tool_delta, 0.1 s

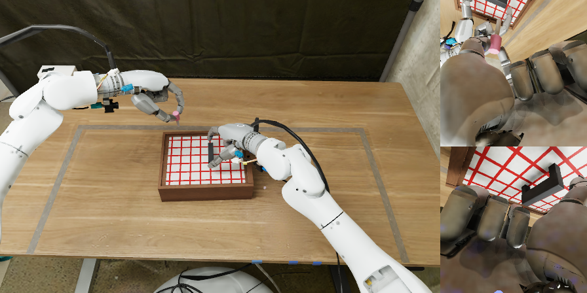R -17 775 548, -37 93 0, 2 1 -100, 81, tips -75 -118 228, -73 -216 228, -31 -147 129, -10 -149 125, 9 -156 118. L -112 619 557, 45 87 -20, 45 -2 89, 13, tips -48 153 215, -47 177 217, -20 149 122, 1 151 118, 20 157 110. Camera 889, 0 80 59, 100 0 0

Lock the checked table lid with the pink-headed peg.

R499498486501500500503m500500500l500500500 L485510527501499500487t500500500m500500500
